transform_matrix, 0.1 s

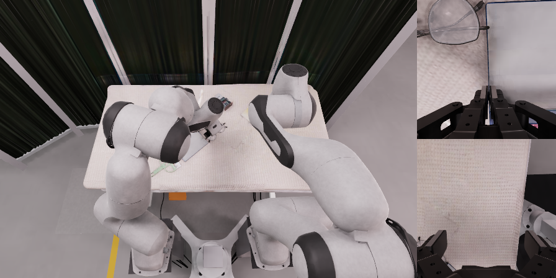R 323 -244 296, -4 0 -100, -100 0 4, 85. L 508 47 60, 28 25 -92, -65 76 1, 3. Camera -144 14 1122, 48 -2 -88, -4 -100 0
right matrix: -0.004 -0.999 -0.040 0.323 -1.000 0.004 -0.002 -0.244 0.003 0.040 -0.999 0.296; gripper: 0.085
left matrix: -0.705 -0.650 0.283 0.508 -0.599 0.760 0.253 0.047 -0.380 0.009 -0.925 0.060; gripper: 0.003

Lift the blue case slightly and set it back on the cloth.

left matrix: -0.648 -0.651 0.395 0.488 -0.554 0.759 0.341 0.044 -0.522 0.002 -0.853 0.068; gripper: 0.000
